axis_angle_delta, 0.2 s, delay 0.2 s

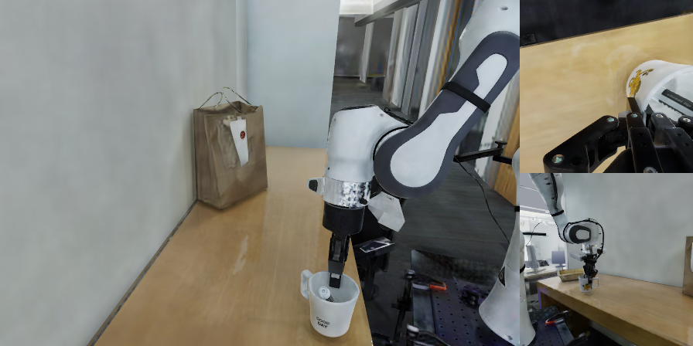R 371 140 89, -2 13 -99, -3 99 13, 7. Camera 326 703 529, 33 -87 -36, -93 -36 2

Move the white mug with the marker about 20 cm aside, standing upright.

position: -0.3 -0.6 1.3; rotation: -0.68 -0.64 0.35 1.1; gripper: 0.0
